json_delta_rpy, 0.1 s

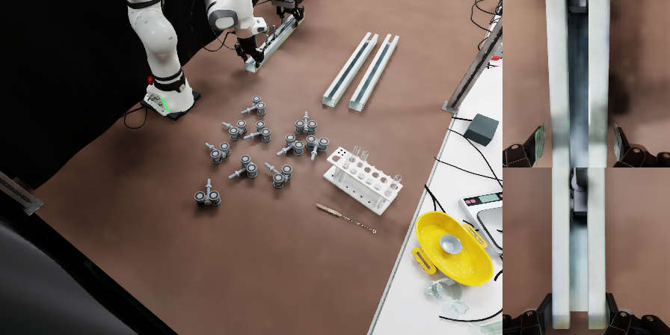R 146 -165 29, 0 15 -99, 100 2 0, 57. L 138 218 27, 1 1 -100, -100 -1 -1, 72. Camera 843 -1145 870, -36 46 -81, 84 54 -7

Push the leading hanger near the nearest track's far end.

{"right": {"grip": 0.37}, "left": {"position": {"x": -0.3, "y": -0.2, "z": 9.2}, "rotation": {"roll": 0.0, "pitch": 0.4, "yaw": -0.1}, "grip": 0.89}}
